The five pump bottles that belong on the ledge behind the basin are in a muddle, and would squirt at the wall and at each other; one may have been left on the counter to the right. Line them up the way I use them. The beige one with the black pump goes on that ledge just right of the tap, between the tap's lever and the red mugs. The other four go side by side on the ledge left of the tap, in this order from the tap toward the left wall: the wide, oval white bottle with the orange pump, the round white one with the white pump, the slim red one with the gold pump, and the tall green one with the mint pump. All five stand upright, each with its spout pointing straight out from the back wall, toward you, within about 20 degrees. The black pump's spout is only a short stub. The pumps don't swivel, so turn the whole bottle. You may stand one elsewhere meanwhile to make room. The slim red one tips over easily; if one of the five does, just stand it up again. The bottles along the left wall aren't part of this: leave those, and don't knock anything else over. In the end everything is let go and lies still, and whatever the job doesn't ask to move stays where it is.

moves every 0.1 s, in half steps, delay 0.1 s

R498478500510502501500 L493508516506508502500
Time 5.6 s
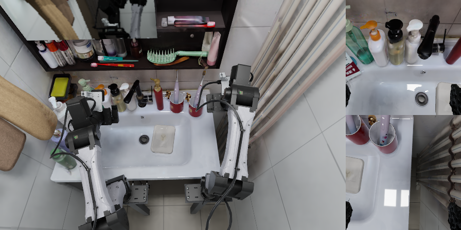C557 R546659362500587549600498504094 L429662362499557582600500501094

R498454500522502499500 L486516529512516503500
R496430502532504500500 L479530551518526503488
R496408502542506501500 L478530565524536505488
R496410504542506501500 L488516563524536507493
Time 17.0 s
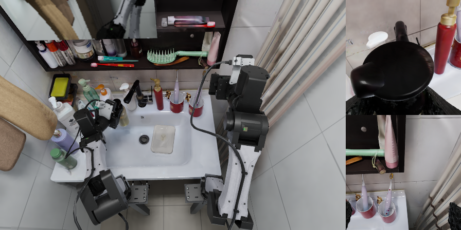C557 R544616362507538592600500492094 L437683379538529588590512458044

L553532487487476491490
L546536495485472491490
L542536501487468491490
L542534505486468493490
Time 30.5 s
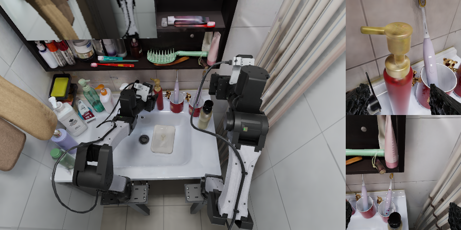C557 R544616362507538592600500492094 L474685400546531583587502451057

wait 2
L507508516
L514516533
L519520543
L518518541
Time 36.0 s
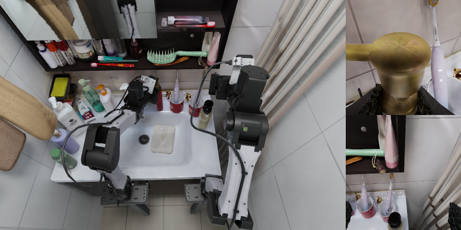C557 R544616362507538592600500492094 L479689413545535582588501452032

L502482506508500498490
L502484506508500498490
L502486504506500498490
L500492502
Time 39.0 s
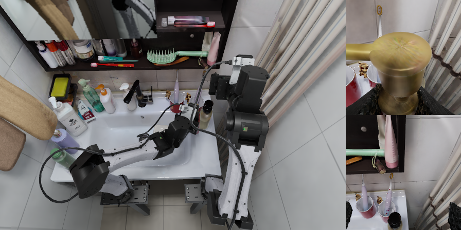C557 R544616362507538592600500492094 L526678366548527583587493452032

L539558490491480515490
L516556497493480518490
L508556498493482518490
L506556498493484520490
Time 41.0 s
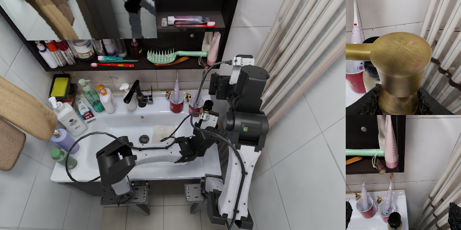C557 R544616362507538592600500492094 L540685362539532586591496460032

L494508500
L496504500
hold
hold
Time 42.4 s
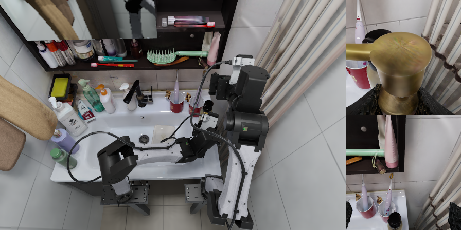C557 R544616362507538592600500492094 L540687362538533586592497461032

L504520498
L504516498
L504512498
L504510498
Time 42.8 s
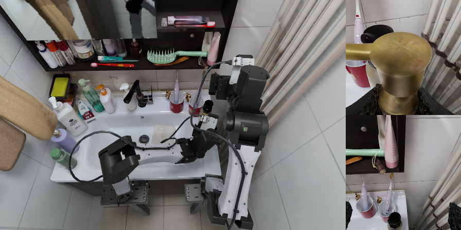C557 R544616362507538592600500492094 L540689362538534586592498461032

L502510498
L502510498
L504508498
L506504500
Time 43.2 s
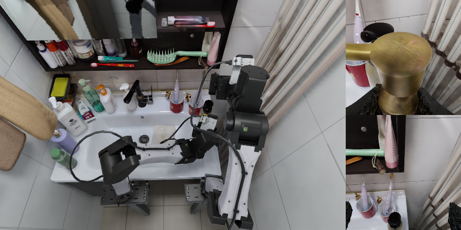C557 R544616362507538592600500492094 L539690361538533586592497461032

L504500500
hold
hold
hold
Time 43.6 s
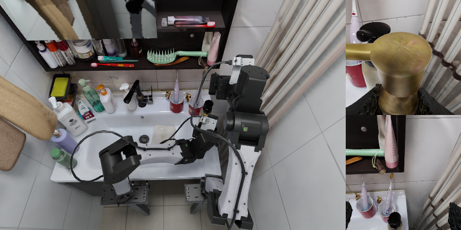C557 R544616362507538592600500492094 L540690361540533586591495459032

hold
L498502500500500502532
L498502500500500502532
L498504498500500504520
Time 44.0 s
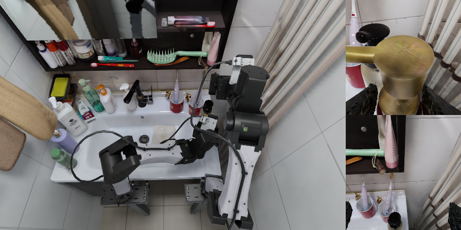C557 R544616362507538592600500492094 L541689361540531586591494459052

L496510498498500506500
L496510498498500506500
L494510500498500506500
L494510498498500506500
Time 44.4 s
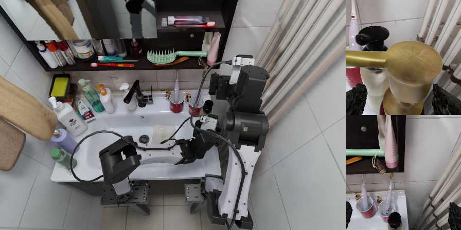C557 R544616362507538592600500492094 L541689361541531586591493459062

L496510498498500506500
L496508498498500506500
L496506500
hold
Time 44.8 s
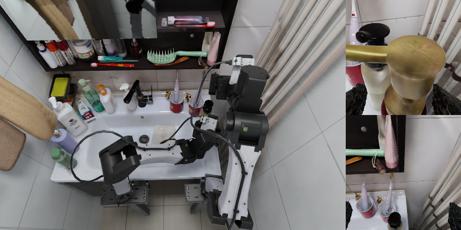C557 R544616362507538592600500492094 L540690361540532586591495459062

hold
hold
L502496500
L502496500
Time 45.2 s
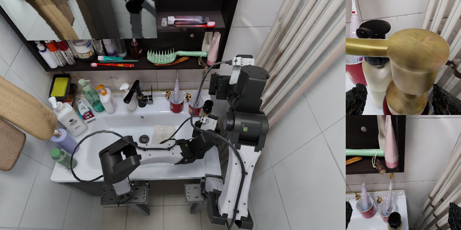C557 R544616362507538592600500492094 L540690361540534586591496459062

L502496500
L502496500
L502494502
L500496502
L502496502
L502496500
L497490486
L490486471
L482482461
L473478454
L462488464500494502500
L454500473498490504500
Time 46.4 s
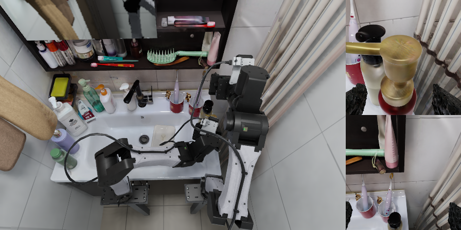C557 R544616362507538592600500492094 L540686356542532585590495457062

L441508486494486508500
L430510494491484510500
L412506503487482509500
L397508510487478509500
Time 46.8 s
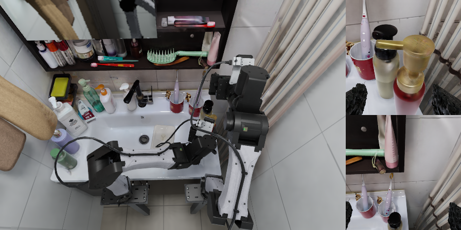C557 R544616362507538592600500492094 L534683353539534586592495461062

L417514509489482509500
L413520515489482511500
L409526517489482513500
L403524516489482511500
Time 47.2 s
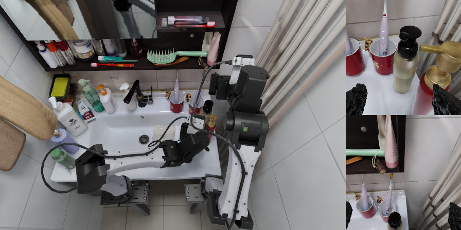C557 R544616362507538592600500492094 L523681355532538587594494468062

L401518516490482507494
L401520514492484506494
L403524514492486508500
L403526514494488508500
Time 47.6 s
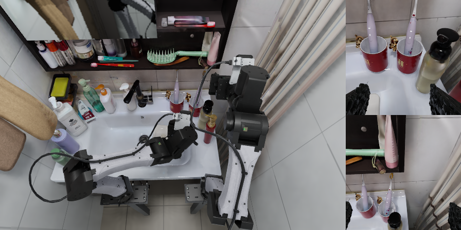C557 R544616362507538592600500492094 L506680359522540589597495478057

L405524514494490506500
L407524514496492508500
L409522515498494508495
L413522513498494508495
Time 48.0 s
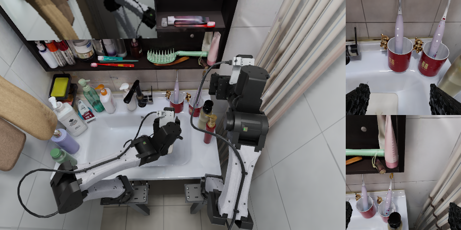C557 R544616362507538592600500492094 L493680362516540590599493486056

L417522513500496508500
L421520513500498508500
L421518515502498506500
L427514518504500504500
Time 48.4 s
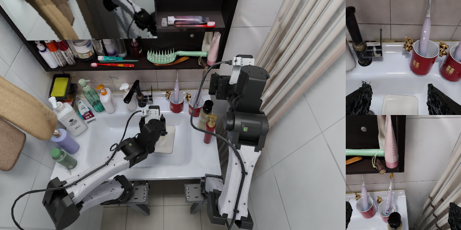C557 R544616362507538592600500492094 L477681365508540591600494493053

L431510520506502502500
L433506520506504502500
L437502522508506502500
L441502522508506500500
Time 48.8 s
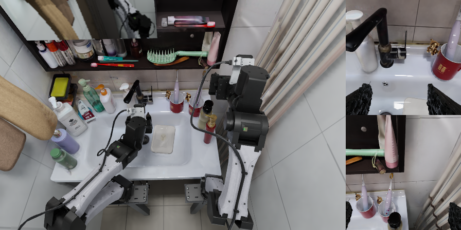C557 R544616362507538592600500492094 L459682368501539592600496501053

L442504525510506501500
L444504525510508501500
L444502527510506503500
L444498531512506503500
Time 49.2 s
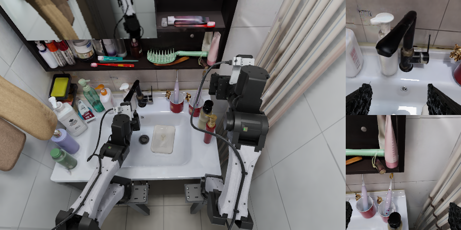C557 R544616362507538592600500492094 L445684372495538592600496507053

L446498533512506503500
L444506537512506503500
L443510541510504503500
L447510541510504503500
